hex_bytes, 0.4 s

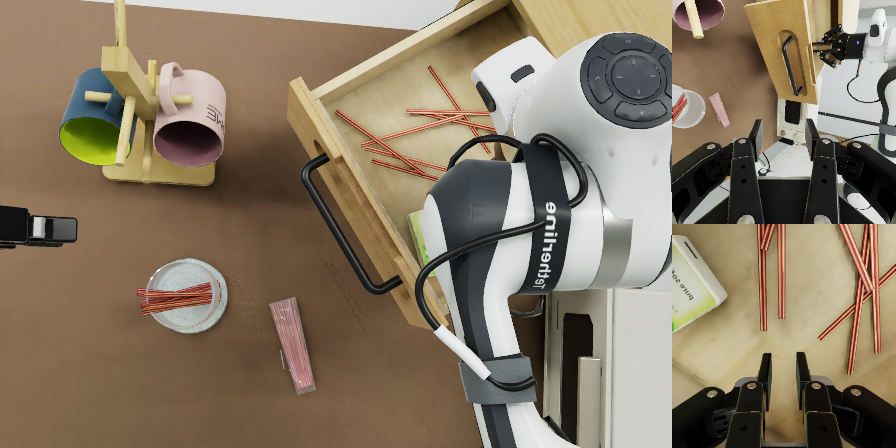R 255 752 134, 6 100 -2, 24 0 97, 21. L -193 615 50, 86 50 0, 50 -86 1, 44. Camera 1010, 9 99 10, 100 -9 0

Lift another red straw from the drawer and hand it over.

8108088A0800800800C0F8008008008008008007EB
